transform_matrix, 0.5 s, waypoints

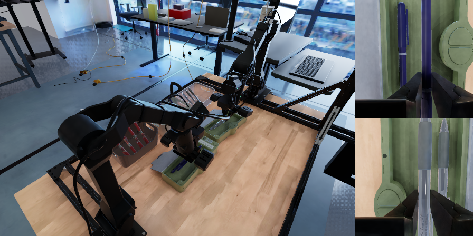R -2 -141 70, 3 24 -97, 99 -13 0, 10. L -7 149 71, 0 -26 -96, -100 0 0, 8. Camera -258 517 629, 49 -59 -64, -77 -63 0
right matrix: 0.125 0.992 0.030 -0.002 0.961 -0.129 0.244 -0.141 0.245 -0.002 -0.969 0.070; gripper: 0.010
left matrix: -0.001 -1.000 0.003 -0.007 -0.965 0.000 -0.263 0.149 0.263 -0.003 -0.965 0.071; gripper: 0.008

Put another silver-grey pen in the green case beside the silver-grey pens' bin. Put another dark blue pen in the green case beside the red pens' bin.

right matrix: 0.131 0.991 0.031 -0.002 0.960 -0.135 0.246 -0.141 0.247 -0.003 -0.969 0.044; gripper: 0.025
left matrix: 0.009 -1.000 0.003 -0.007 -0.965 -0.009 -0.261 0.148 0.261 0.000 -0.965 0.044; gripper: 0.023
